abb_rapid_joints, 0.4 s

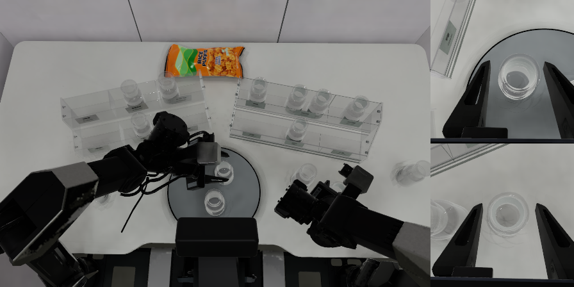R joints 54 87 -45 46 -44 88, 190 -266 80, 59 -39 -71, -57 -82 -2, 53. L joints -44 104 -53 -9 -34 33, 234 -8 94, 6 -83 -56, -100 -3 -7, 53. Camera 0 -1 865, 36 2 -93, 3 -100 -1
T_ROB_R: MoveAbsJ [54.4,86.7,-45.1,45.8,-44.5,88.4], vmax, fine, tool0;
T_ROB_R: g_MoveTo 53.0;
T_ROB_L: MoveAbsJ [-44.2,103.5,-52.8,-9.0,-33.5,32.8], vmax, fine, tool0;
T_ROB_L: g_MoveTo 52.9;

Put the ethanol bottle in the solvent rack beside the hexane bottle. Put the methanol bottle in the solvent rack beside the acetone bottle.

T_ROB_R: MoveAbsJ [54.2,87.5,-44.4,44.8,-44.5,88.3], vmax, fine, tool0;
T_ROB_R: g_MoveTo 19.7;
T_ROB_L: MoveAbsJ [-44.1,104.4,-51.7,-10.7,-33.9,33.0], vmax, fine, tool0;
T_ROB_L: g_MoveTo 19.6;
